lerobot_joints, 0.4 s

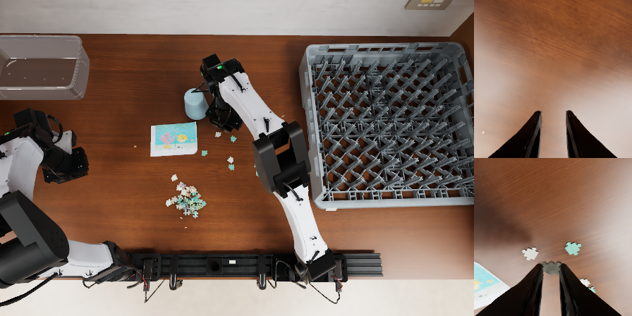R joints 29 140 123 -78 -4 54, 393 -22 47, -11 3 -99, -44 -90 2, 17. L joints 27 94 61 -57 -1 7, 245 378 71, 0 1 -100, 35 -94 -1, 24. Camera 32 -45 885, 30 -1 -95, 0 -100 1
{"right_j1.pos": 28.8, "right_j2.pos": 139.6, "right_j3.pos": 122.9, "right_j4.pos": -78.2, "right_j5.pos": -4.5, "right_j6.pos": 53.6, "right_grip.pos": 18, "left_j1.pos": 27.3, "left_j2.pos": 93.9, "left_j3.pos": 60.9, "left_j4.pos": -56.9, "left_j5.pos": -1.4, "left_j6.pos": 6.6, "left_grip.pos": 25}

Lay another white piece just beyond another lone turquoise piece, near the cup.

{"right_j1.pos": 24.5, "right_j2.pos": 142.6, "right_j3.pos": 125.6, "right_j4.pos": -79.7, "right_j5.pos": -8.5, "right_j6.pos": 51.6, "right_grip.pos": 14, "left_j1.pos": 27.3, "left_j2.pos": 93.9, "left_j3.pos": 60.9, "left_j4.pos": -56.9, "left_j5.pos": -1.4, "left_j6.pos": 6.6, "left_grip.pos": 25}
